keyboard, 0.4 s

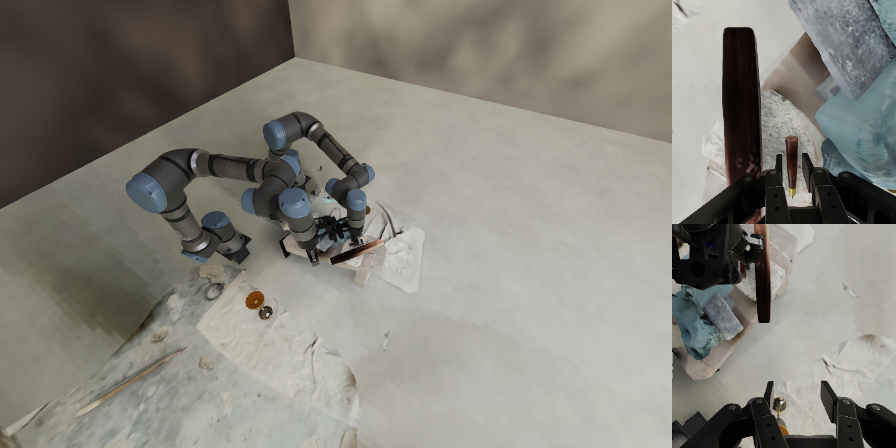R -82 736 405, 8 100 3, 33 0 -94, 53. L 89 930 589, 4 100 1, -33 0 94, 25. Camera 1245, 0 80 60, 100 0 0

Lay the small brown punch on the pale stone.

R> x1 L> d17 r66 w18 z4
